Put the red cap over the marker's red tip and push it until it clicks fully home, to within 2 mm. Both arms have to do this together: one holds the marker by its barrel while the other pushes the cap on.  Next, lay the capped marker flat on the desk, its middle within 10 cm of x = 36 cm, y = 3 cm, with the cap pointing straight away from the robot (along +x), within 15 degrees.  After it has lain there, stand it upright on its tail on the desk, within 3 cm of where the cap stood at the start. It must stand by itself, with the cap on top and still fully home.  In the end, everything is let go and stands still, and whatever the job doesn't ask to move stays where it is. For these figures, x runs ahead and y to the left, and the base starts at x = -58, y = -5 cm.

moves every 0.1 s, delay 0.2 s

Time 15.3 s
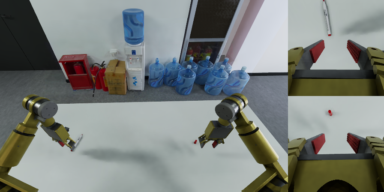C543 R587681340500600501600500499058e610631279 L394683341501600500594499465059e378631276 E500543

B518506500
B518506500
B518506500
B518506500
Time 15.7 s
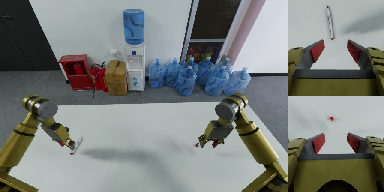C543 R590682345500600501600500499058e614632284 L397685345501600500594499465059e382633280 E500543

B518506500
B518505500
B518505500
B518505500
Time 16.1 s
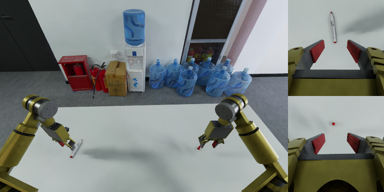C543 R587680344500600501600500500058e612630283 L395682343501600500594499466059e380630278 E500543

B518506500
B518506500
B518506500
B518506500
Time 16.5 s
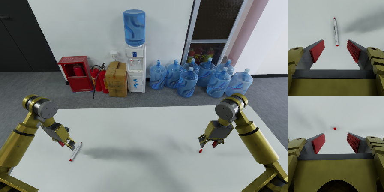C543 R588681342500600501600500499058e612631281 L395683342501600500594499465059e380631278 E500543

B518506500
B519506500
B519506500
B514504500
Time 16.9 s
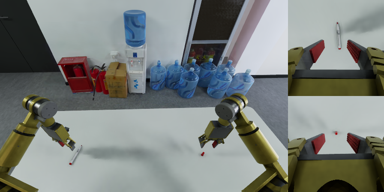C542 R591677344500600501600500499058e615627283 L398680346501600500594499465059e383627281 E500543

B509503500
hold
hold
hold
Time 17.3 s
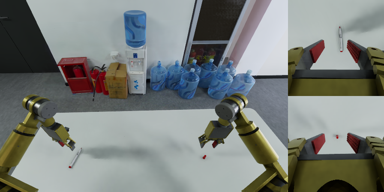C542 R588679343500600501600500499058e612629282 L395682344501600500594499465059e380630278 E500543

hold
R500504499 L502505499501499500500
R501509497 L504511498502498500500
R501511495 L504513496501498500500
R501508496 L502509497
R501508497 L502509498501498499500
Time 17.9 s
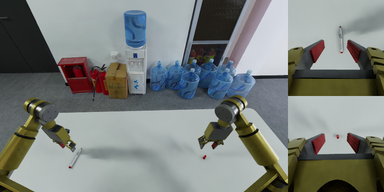C542 R588682342499600500600501499058e613630281 L395685343500600501594500467059e380631276 E500543

R501510496 L504512498502497499500
R502511495 L504513496502498500500
R501510496e508501495 L503512496502498500500
R501509496e508501496 L503510497
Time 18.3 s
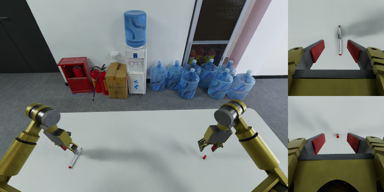C542 R588686340499600500600501499058e614632278 L396690342501600504595500470059e381633272 E500543

R502508497 L502509497501499500500
R501508497 L502508498502498499500
R501507497 L502508498
R501504498 L502505498e507503495
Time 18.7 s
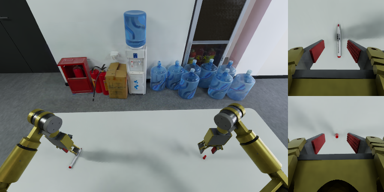C542 R589689339500600500600500499058e616632276 L398694341501600506596500472059e382635268 E500543

R500504499 L501504499e508503496
R500505499 L502506499501499500500
R501504499 L501506499
R501503499 L501505499
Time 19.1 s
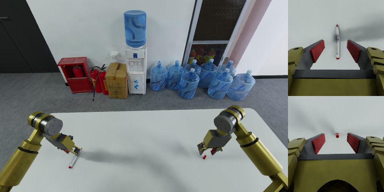C542 R588691338499600501600501499058e616633274 L399696341502600508596500473059e384637265 E500543

R500503499 L501504499500499500500
R500503499 L501504499
R500503499 L501504499
R500503499e506499501 L501503499501499500500
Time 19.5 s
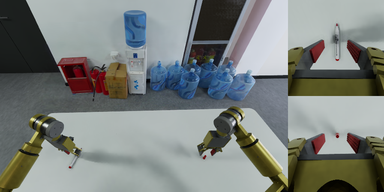C542 R588693338499600501600501499058e617633273 L399698340502600509597500474059e384637264 E500543

R501503499e506498501 L501503499
R501502499 L501503499
R500502500 L500502500
R500502500 L500502500
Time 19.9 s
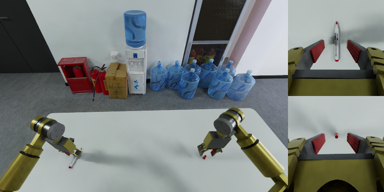C542 R589694338500600501600500499058e618633273 L399700340501600509597501475059e384638262 E500543

R500501499 L501502500
R500502499 L501502499
L500502499501499499500e506502496
R500501500 L500502500e506502497
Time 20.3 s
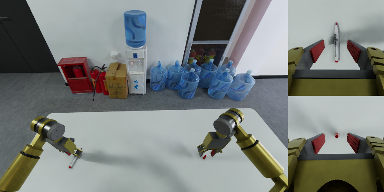C542 R589694338500600501600500499058e618633273 L400700340502600509597501475059e385638262 E500543

R500502500 L501503500
R501502500 L500503500
R500502500 L500502500
R500502500 L500502500
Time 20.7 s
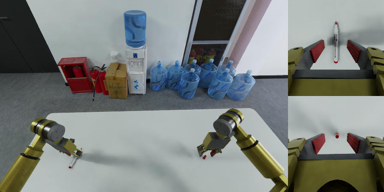C542 R589695338499600501600501499058e618633273 L400701340502599510597500477059e386639261 E500543

hold
hold
hold
hold
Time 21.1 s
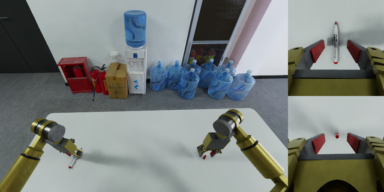C542 R589696338499600501600501499058e618634272 L400702340503599510597500477059e386639260 E500543

R501504500500499500478 L500501500500500500478
R502507500500499500478 L500502500500500500478
R503508499500500500485 L500504500500500500485
R502509499 L500504500
R501508500 L500503499
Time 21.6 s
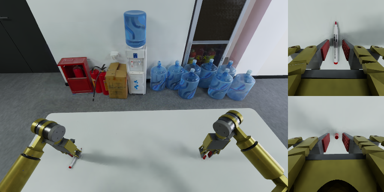C542 R589698338499600501600501500033e619634272 L400702340503599510597500477033e386639260 E500543

R501506500 L500502500
R500503500499500500474 L500501500500500500473
R500501500499500500474 L500500500500500500473
R500500500500500500483 L500500500500500500483
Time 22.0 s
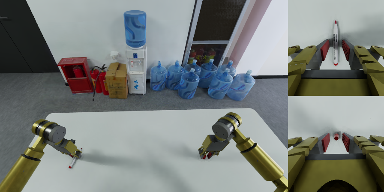C542 R589701337499600500600501500030e619634271 L400704340503599510597500477030e386639260 E500543

hold
hold
hold
R500492500 L500493500
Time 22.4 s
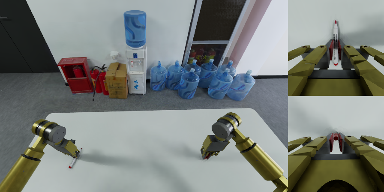C542 R590701337500600500600500500012e619634271 L400704340503599510597500477011e386639260 E500543

R500485500 L500485500
R500473501 L501473501
R500463501 L500463501
R499460502 L500460502
R499460502 L501460503e510494520
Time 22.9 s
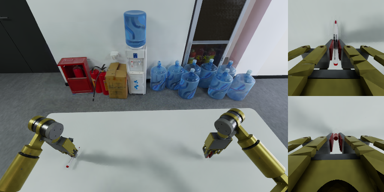C542 R591693337501600499600499500013e619633273 L399696339502600509597500476011e386638263 E500543

R499478502 L501477503e509496513
R499495502 L502494502
hold
hold
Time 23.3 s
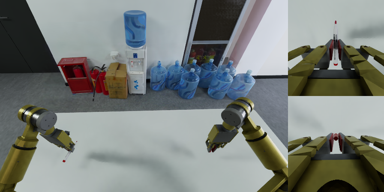C542 R591679338500600501600500501013e618630279 L400682340502599510597500477011e389636269 E500543

L504502501500503500500e500500501
L516505505501509498500e501500501
L532508508502516494500e502500501
L547511509503522492500e503501500
L559512508504526490500e505501500
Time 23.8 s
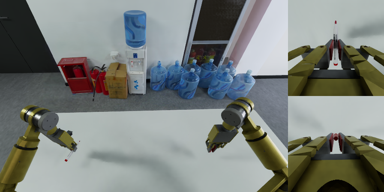C542 R590679338500600501600500500013e618630279 L405684342506599511594498467011e389636269 E500543

L570512505505530488500e505501500
L578510501507531486500e505501500
L582507496508531485500e506502499
L583503491509530484500e507501500
